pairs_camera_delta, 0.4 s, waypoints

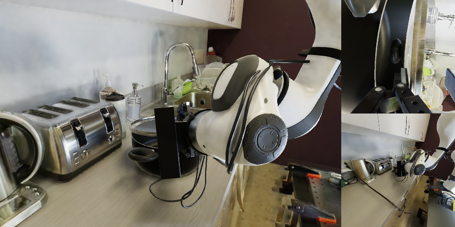R 20 41 613, -31 2 95, -9 -100 -1, 46. Camera 396, 0 -94 -33

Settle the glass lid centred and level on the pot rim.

position x=+6 y=+3 z=+1 rotation rx=-6.5 ry=+1.1 rz=-2.9 grip=+1
